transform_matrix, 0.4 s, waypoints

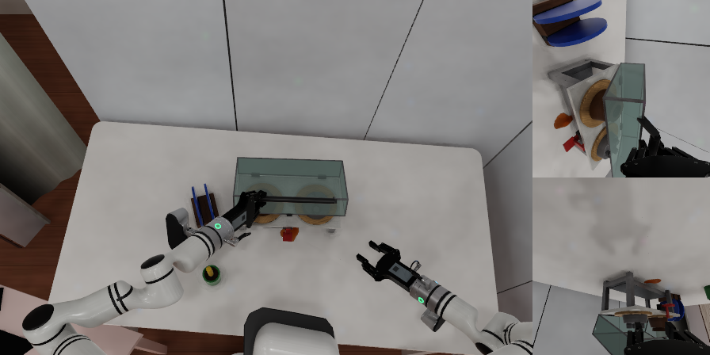R 319 -226 151, 64 64 -42, -71 70 0, 40. L 423 37 244, 66 -57 -49, 58 -3 81, 17. Camera 35 32 1284, 39 -1 -92, 0 -100 1
right matrix: -0.296 -0.711 0.638 0.319 -0.303 0.703 0.643 -0.226 -0.906 -0.003 -0.424 0.151; gripper: 0.040
left matrix: 0.480 0.581 0.658 0.423 0.821 -0.033 -0.570 0.037 -0.309 0.813 -0.493 0.244; gripper: 0.017

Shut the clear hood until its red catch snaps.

right matrix: -0.295 -0.711 0.638 0.320 -0.304 0.703 0.643 -0.226 -0.906 -0.004 -0.424 0.151
left matrix: 0.514 0.439 0.737 0.388 0.824 -0.015 -0.566 0.038 -0.238 0.898 -0.370 0.201; gripper: 0.016
